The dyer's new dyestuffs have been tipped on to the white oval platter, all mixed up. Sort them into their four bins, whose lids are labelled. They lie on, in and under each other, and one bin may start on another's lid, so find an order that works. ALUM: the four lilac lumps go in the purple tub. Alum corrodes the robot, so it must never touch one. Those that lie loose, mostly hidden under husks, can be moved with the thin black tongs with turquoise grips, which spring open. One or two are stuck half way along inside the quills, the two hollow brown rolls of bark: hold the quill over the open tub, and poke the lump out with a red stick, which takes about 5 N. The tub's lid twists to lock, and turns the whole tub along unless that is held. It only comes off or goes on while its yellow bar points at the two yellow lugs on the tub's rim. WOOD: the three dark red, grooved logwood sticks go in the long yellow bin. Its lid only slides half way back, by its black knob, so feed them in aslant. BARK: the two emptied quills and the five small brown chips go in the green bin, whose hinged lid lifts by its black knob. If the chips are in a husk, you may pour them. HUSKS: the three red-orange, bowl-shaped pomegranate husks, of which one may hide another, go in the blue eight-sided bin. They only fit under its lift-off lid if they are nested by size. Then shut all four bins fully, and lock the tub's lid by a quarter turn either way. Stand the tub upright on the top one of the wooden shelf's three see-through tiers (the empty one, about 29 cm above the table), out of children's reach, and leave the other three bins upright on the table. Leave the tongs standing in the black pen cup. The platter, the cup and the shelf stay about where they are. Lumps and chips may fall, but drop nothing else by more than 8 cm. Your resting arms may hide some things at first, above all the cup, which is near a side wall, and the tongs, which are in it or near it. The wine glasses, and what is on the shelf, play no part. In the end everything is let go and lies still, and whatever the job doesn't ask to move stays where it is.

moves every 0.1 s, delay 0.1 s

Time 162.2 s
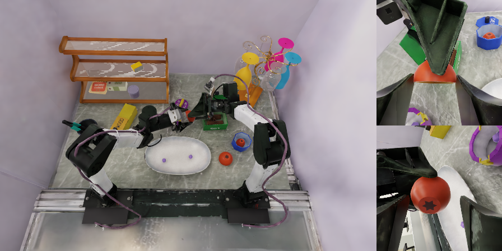C560 R511699375406533512535587534073 L516695373593503537535527410058

R499496499
R500498499
hold
hold
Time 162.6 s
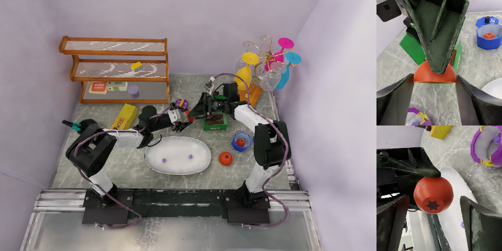C560 R511698375406533512535587535073 L516695373593503537535527410058

hold
R498501499
R496501499
R496501498
R496501498
R498501499
hold
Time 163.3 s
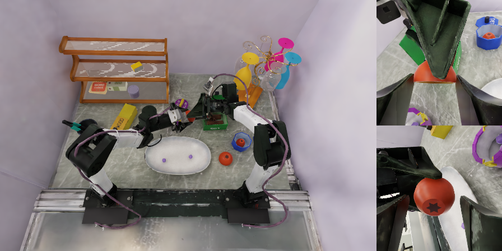C560 R510698374406533512535587536073 L516695373593503536534527410058

hold
hold
hold
hold
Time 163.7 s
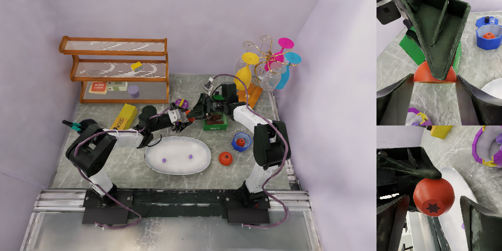C560 R509698375406533512535587536073 L516695373593503536534527410058

hold
hold
hold
R500500500500499500471
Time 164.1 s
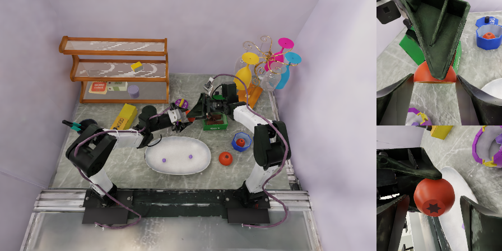C560 R509698375406533512535587535073 L516695373593503536534527410058

R500500500500499500471
R500500500500499500479
R500501500500500500487
R500501500500500500487
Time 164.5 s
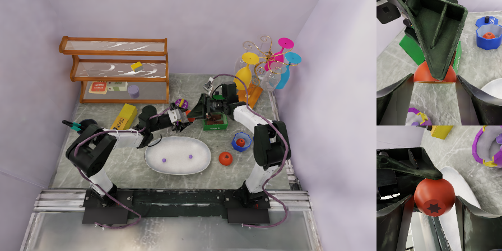C560 R509698375406533512535587535057 L516695373593503536534527410058

R501501500500500500487
L500500500500500500514
L500500501500500500511
L500500500500500500509
L501500499
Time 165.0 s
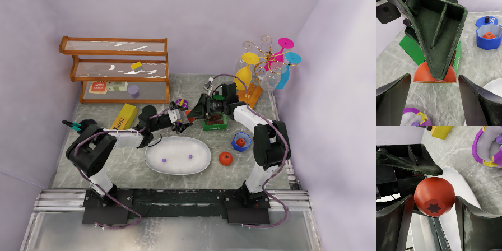C560 R509698375406533512535587535057 L516695373593503536534527410068

R501502499 L492502493500503501500
R501504499500499499490 L483504488499504501500
R511511497500501492490 L465518478494505507500
R521518495501503486490 L450536472489505514500
